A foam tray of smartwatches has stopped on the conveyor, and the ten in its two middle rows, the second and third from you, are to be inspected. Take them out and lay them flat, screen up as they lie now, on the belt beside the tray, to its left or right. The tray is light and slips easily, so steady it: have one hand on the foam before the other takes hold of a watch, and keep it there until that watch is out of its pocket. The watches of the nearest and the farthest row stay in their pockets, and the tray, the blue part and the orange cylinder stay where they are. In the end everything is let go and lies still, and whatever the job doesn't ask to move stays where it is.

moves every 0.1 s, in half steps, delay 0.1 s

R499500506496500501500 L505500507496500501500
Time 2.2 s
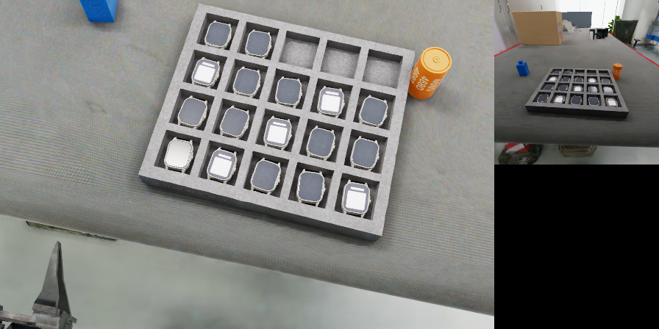C569 R563640252518510598402504518088 L438641282518507598402499518087

R498500513492500501500 L509500515492500501500
R495500527487502504500 L521498535484500503500
R493500540481502506500 L527498550481500506500
R493506550477504508464 L534502561477500506460
R493510552477504508464 L536508565475500507460
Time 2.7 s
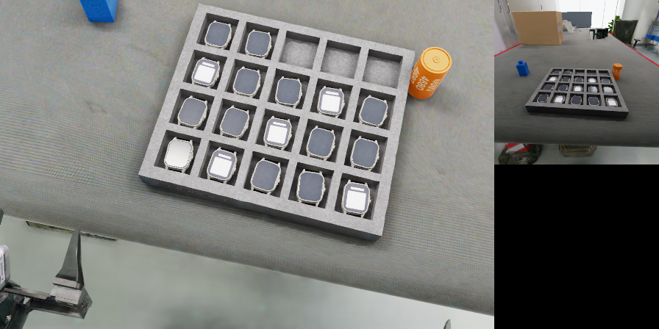C569 R562643259518527595402504518075 L444644290519525595402497520075

R494510544481504508477 L530508553480500504465
R493516542481504508495 L530514551478500502484
R492522546477504508500 L533522557476500502495
R493522542479504508500 L532524551476500504500
R493524542477504508500 L531528549474500505500
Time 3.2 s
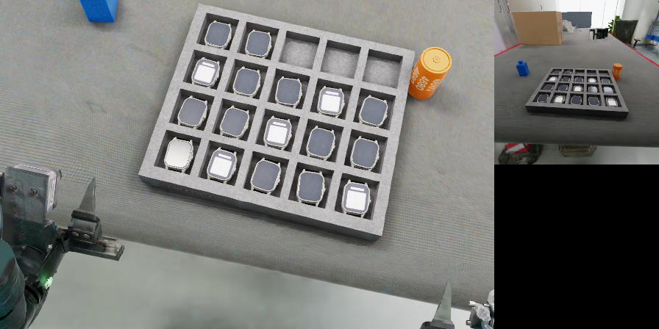C569 R560648270519546587402504519052 L451649303519544588403497522040

R492528546475504509500 L534530555470500505500
R491528542477504508500 L533530549472500505500
R491530540475504509500 L533532547472500505500
R492532544473504509500 L534534553471500507500
R491530540475504509500 L531532549473500507500
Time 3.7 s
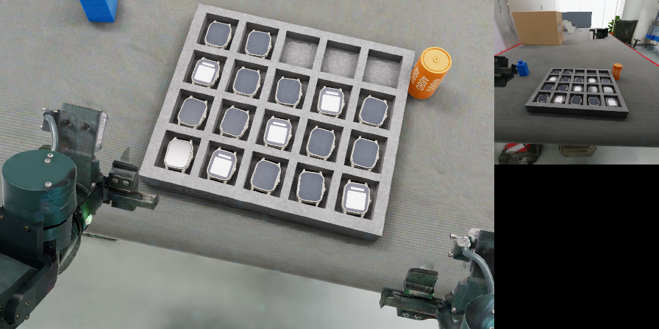C569 R559655280518564575402503521052 L459655316517563576403497524040

R489532539475504509500 L531536545470502505500
R487534541471502509500 L533538549469502506500
R488532537473502509500 L532536543470502505500
R488536537473502509500 L532538543469500506500
R489538541471504509500 L537540546467502506500
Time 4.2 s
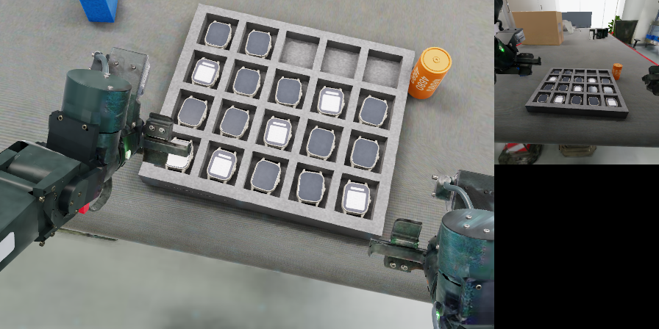C569 R557661291516578561403502522052 L466661328513578560403497525040

R490536536473504509500 L534540541469502506500
R492536534471504507500 L533544537467502508500
R492538532469504508500 L531544537467502508500
R493536528471504507500 L528542531469502508500
R493538518475504507500 L520542519470500505500
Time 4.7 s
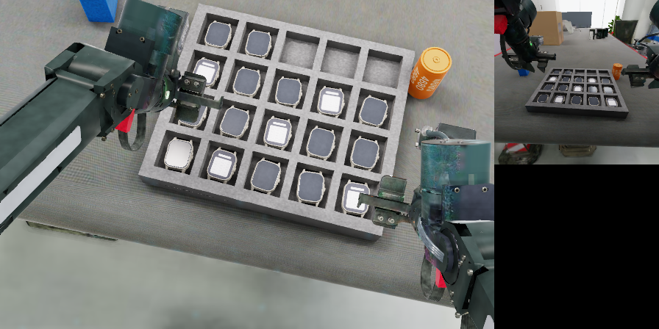C569 R555668301513590543403502524052 L474668341510590542404498527040

R496534511479504506500 L516540511474500505500
R495532507481504506500 L513538506478500504500
R497526505485502505500 L509534502481500506500
R498526500489502504500 L506530499484500503500
R497524496491502504500 L503530495488500502500
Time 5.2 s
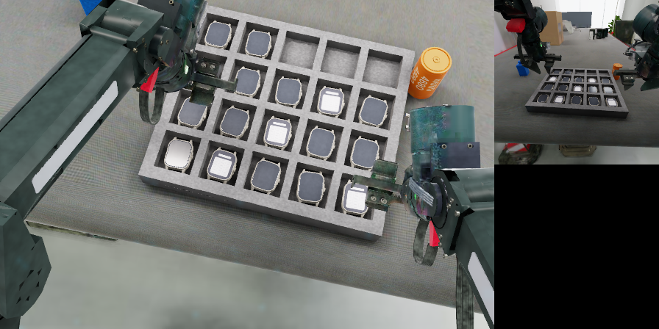C569 R554673304510594532403502525052 L477673344507595530404499528040

R499524496491502504500 L501530494490500502500
R500522498492502501500 L501530496490500502500
R500522498494502501500 L501528496492500501500
R499520496 L499526496
R500514498 L499522496
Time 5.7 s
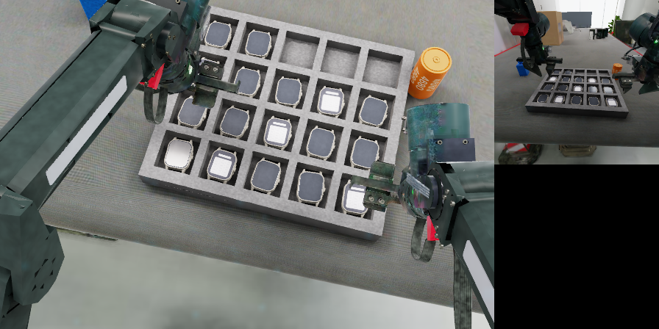C569 R554677304509595529403502525052 L477676344507596527404499528040

R502512498 L499520496
R501512496 L501518496
R501510496 L500518498
R499510496 L500516498
R499510496 L500512498
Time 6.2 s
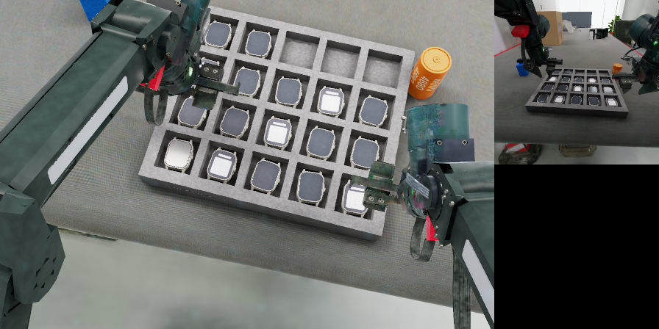C569 R554677304509595529403502525052 L477678344507597525404499528040

R499508496 L502504500
R499504496
hold
hold
hold
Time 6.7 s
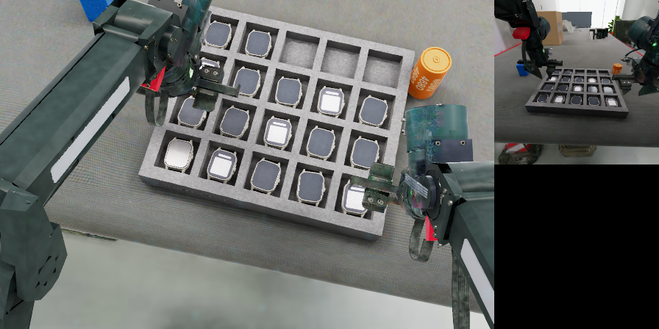C569 R554678304509596528403502526052 L477678344507597525404499528040

hold
R502506500 L501504496
R502510502502498502500 L502508491500498498500
R503518504 L504516489
R503522506 L509512494
R503518506 L508506499
R503516506 L506504501
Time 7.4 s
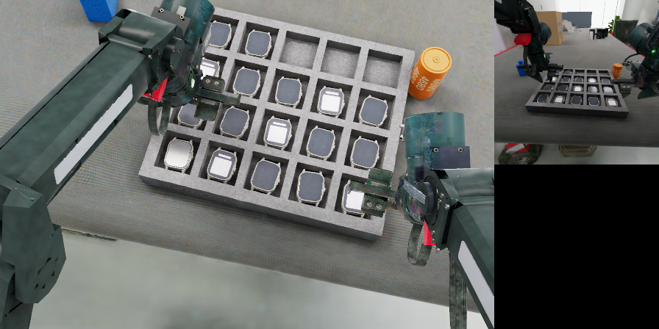C569 R555682303509596528403501526052 L478683341507597523404500527040

R501514506 L503504504
R501514504 L501504504502498498500
R501514504 L500508502
R501508504 L500506502
R501508504 L498508502
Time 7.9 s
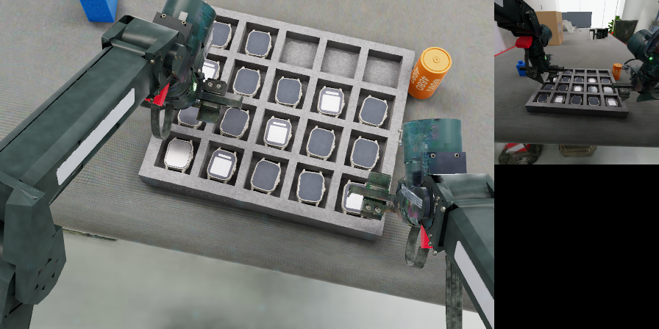C569 R555685303509596528403501526052 L478684342507597524404501526040

R501512504 L498508502
R501512504 L498506502
R501510504 L498504502
R501510504
R501510504
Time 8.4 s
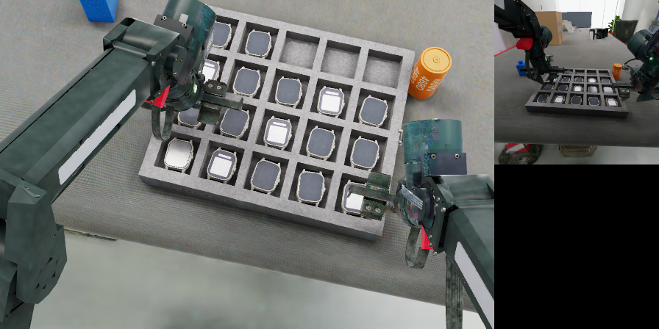C569 R555685303508595529403501526052 L478685342507597524404501526040

R501510504
R501510504
R501510504
R501510504
R501510504
R501510504 L500506500
R501510504 L500510500
R501510504 L500514500
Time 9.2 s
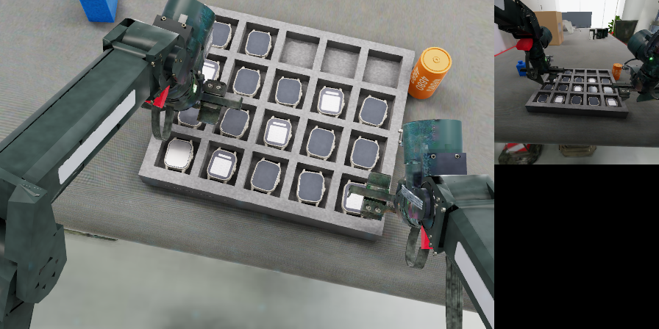C569 R555685303508595529403501526052 L478686342508597524403501526040

R501510504 L500514500
R501510504 L500510500
R501510504 L500510500
R501510504 L500510502
R501510504 L500508502
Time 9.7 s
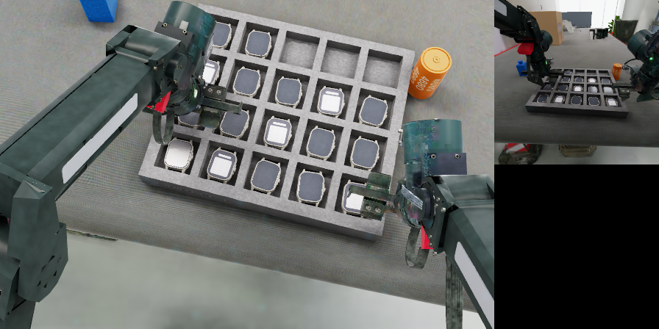C569 R555685303508595529403501526052 L478689342508597524403501526040

R501510504
R501510504
R501510504
R501510504
R501510504
R501510504
R501510504
R501510504 L500500500500500502489
R501510504 L500500500500500502489
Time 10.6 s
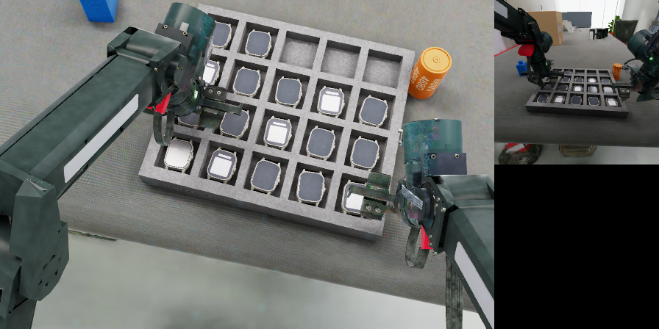C569 R555685303508595529403501526052 L478689342507597524403501526039

R501510504 L500500498500500500491
R501510504 L502500498500500500492
R501510504 L500500500500500500492
R501510504 L500492500
R501510504 L500482498
R501510504 L500462498
R501510504 L502444500
R501510504 L493448505
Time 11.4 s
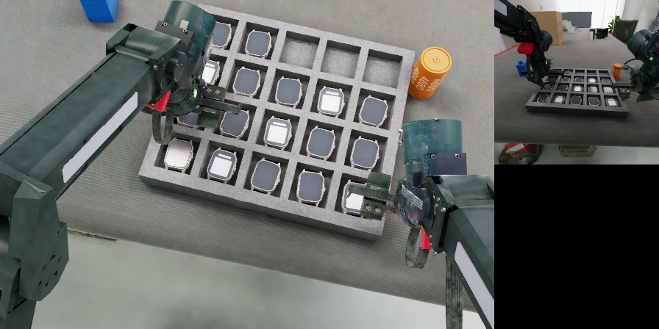C569 R555685303508595529403501526052 L478685342507597523403501526038

R501510504 L483464505
R501510504 L455484510
R501510504 L432490519
R501510504 L444490516
R501510504 L444490516
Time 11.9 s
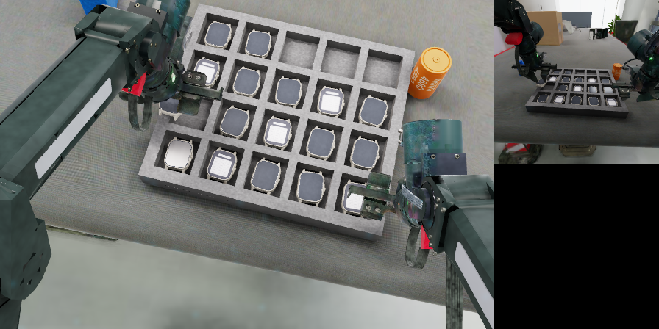C569 R555685303508595529403501526052 L468682344506597523403501524038

R501510504 L442490519
R501510504 L427490524
R501510504 L446490518
R501510504 L450490517
R501510504 L448488518504504499490
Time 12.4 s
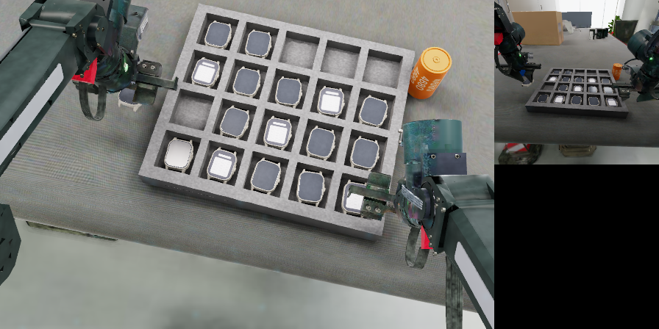C569 R555685303508595529403501526052 L455682347507597523403501525038

R501510504 L427490524
R501510504 L442492517
R501510504 L448494516
R501510504 L448498514
R501510504 L428498519
